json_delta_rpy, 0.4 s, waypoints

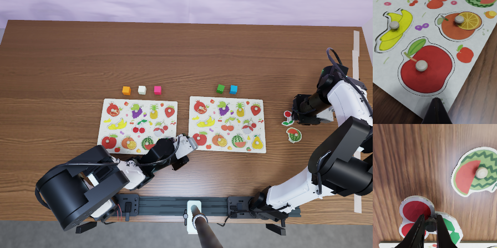R 312 -402 61, 0 0 -100, -100 4 0, 11. L 204 -21 18, 42 -70 -58, -86 -51 0, 0. Camera 60 0 795, 29 -1 -96, 1 -100 1

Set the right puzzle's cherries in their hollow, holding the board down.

{"right": {"position": {"x": -7.4, "y": 72.1, "z": 8.8}, "rotation": {"roll": 0.3, "pitch": 0.1, "yaw": 49.7}, "grip": 0.04}, "left": {"position": {"x": -6.8, "y": 10.6, "z": -17.2}, "rotation": {"roll": 3.5, "pitch": 3.0, "yaw": 0.6}}}
